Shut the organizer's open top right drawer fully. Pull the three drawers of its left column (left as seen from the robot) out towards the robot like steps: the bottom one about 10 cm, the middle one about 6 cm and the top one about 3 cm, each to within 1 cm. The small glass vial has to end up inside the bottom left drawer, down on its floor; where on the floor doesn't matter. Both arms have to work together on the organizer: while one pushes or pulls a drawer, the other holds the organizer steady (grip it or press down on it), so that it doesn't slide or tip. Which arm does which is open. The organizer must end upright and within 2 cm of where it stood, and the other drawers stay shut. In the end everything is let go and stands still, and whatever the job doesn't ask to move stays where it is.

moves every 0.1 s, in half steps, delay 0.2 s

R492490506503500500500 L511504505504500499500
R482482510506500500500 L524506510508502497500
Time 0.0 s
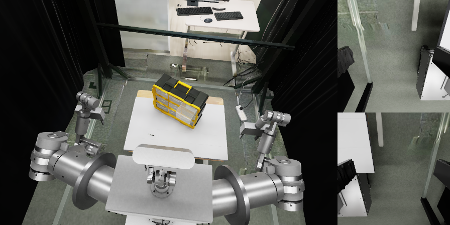C559 R647800380502600498599498489096e649781328 L380799405498600497599502488096e371783357

R461464523510498498491 L548514519518504496490
R444446535514498500491 L571522530525504494490
R430434543520498500488 L588528533530506493486
R419426549521498498489 L602530538535506490488
R413424552523498500487e454466564 L605532538535506490485
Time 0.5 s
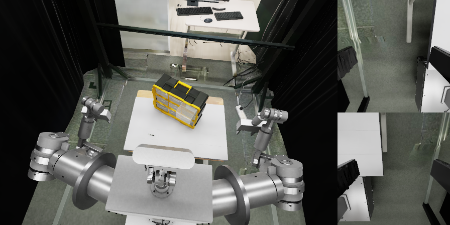C559 R637790386502600507599499490085e642778335 L394802412503599515599500485084e374786350

R412424554525498500489e453464560 L605534538537506491487
R410426555525498497486 L607536537537506491485
R405428555524496498489 L607536537537508491487
R405434555525496500486 L605534538537508491485
R403438557525498500488 L605534535534506491487e525508440
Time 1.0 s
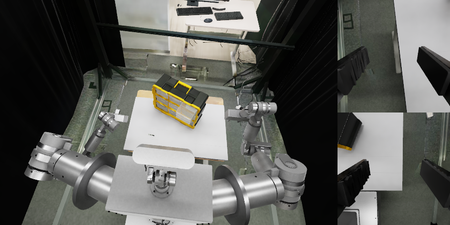C559 R612769401503595530600499491061e627770351 L424810425514586550598497478057e378791332

R399446555525496497485 L607536537535506490485e528506449
R396452558527496498487 L608536538537508491487
R395464559528498500484 L604536537535506492484
R392476559527498498487 L605534538537506491487
R389492560527496498484 L605534538537508491486
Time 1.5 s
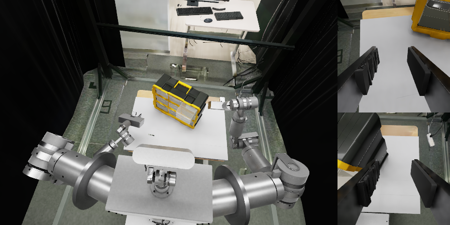C559 R585754417503584554600500493034e608763356 L454819437526559576595497471030e384793319

R389502560528496497487 L602534538534506491488
R399512561525496497489 L592530534531504491491
R406516565523496500491 L587528531528506491494
R434524562516498498492 L568518525521506493495e505486586
R461530560508500497495 L544508521517506497500e508486566
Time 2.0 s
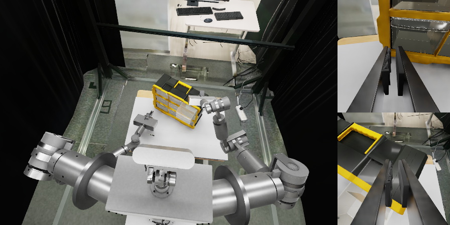C559 R556752436503566575600500496006e596764352 L479826447533529590594498466005e398791321

R484526545 L516504510507502501500
R498520528
R503510514
R503502503
hold
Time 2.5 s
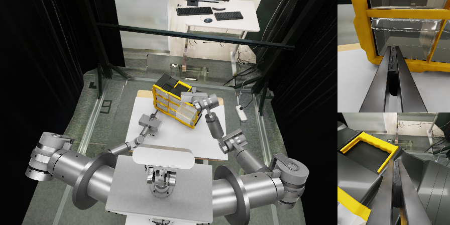C559 R548758448503562579600499497000e594764351 L487828450536520591593500463000e399789332

hold
R496510493 L511504511
R493518485 L522508524
R488530475 L533508538
R484542468501502501500 L540510548
R490540479 L527496535
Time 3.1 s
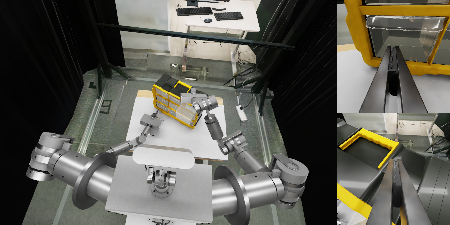C559 R547761446503562579600499497000e594766349 L490830454536521591593500463000e402788336

R496534490 L513484518
R500524494 L504494507
R501518499
R500512500
R500508500
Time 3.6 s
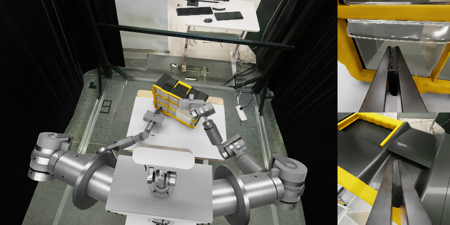C559 R545769442503561579600500496000e594771344 L495829460536520591593501463000e409783344

R500506500
R501506499
R501506499
R501504499
R501504499
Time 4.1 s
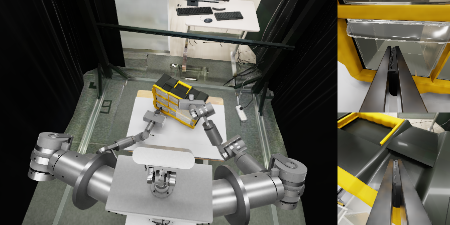C559 R545770442503561579600500496000e595771343 L495829460536520591593500463000e409783344

R500504500
R500504500
R501506499
R501506499
R501504499
R501504499
R501504499
R501504499
R500504500
R500504500
R501504499 L500498500
R501504499 L500494500
L500494500
L499496499
L494496492
L488498483
L480498466
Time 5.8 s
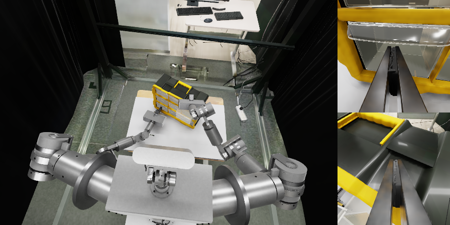C559 R545770442503561579600500496000e595771343 L495829460536521591593500463000e408784343

L472498454
L470500451
R501504499 L468500450
R500504497 L467500448
R499504499 L468500450
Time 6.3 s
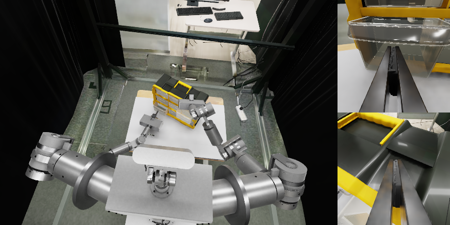C559 R545770442503561579600500496000e595771343 L488829449536521591593501463000e400789332

R500504500 L475500462e466510469
R501504499 L481502473e470506482
R500504497 L490500487
R500504500
R500504500
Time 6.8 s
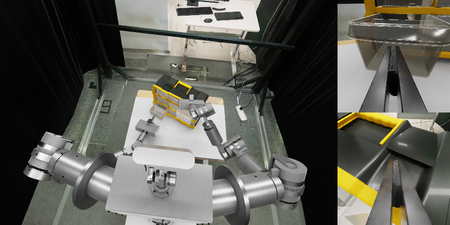C559 R545770442503561579600500496000e595771343 L482828439536521591593500463000e392792322

R501504499
R501504499
R501504499
R501504499
R501504499
R500504500
R500504500
R501504499
R500504497
R500504497
R501504499 L501510499
R501504499 L501520499
R501504499 L494516486
R501504499 L484508473
L480508461496506504514
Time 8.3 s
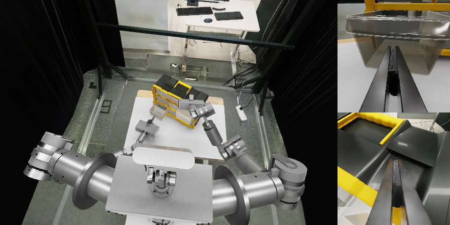C559 R545770442503561579600500496000e595771343 L481830438536520591593500463000e391792322

L481506454493512510506
L488504458489518520500
L498504467486522526500
L500500480492514514500
L498496484493512516505e472500512
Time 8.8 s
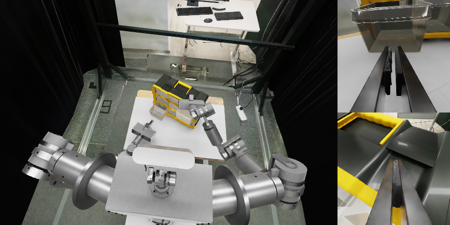C559 R545770442503561579600500496000e595771343 L478831428543531585588509452004e385793312

L504502479490516519506e454502536
L511500469486528526500
L504498479490520521500
L505496477489524526500
L505500469481534537500
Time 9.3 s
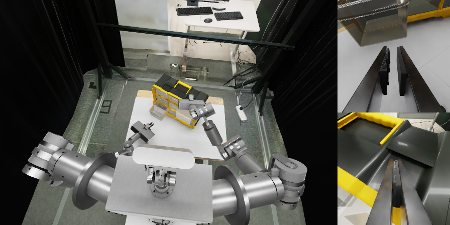C559 R545770442503561579600500496000e595771343 L478831422549547573576518438008e377792318

L507494473482540538507
L505492477482538538507
L504494479481538540505
L504492482481538540500
L505488486484538537505
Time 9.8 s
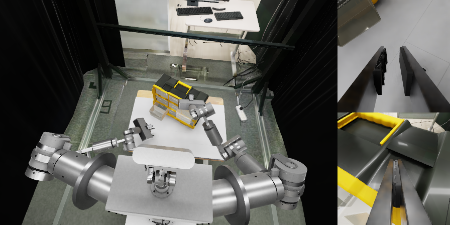C559 R545770442503561579600500496000e595771343 L479832413546576545542526413016e372786346

L505492483482538538500
L504492484481536540505
L508490486481536537500
L508498486484534534500
L507504487486530531500
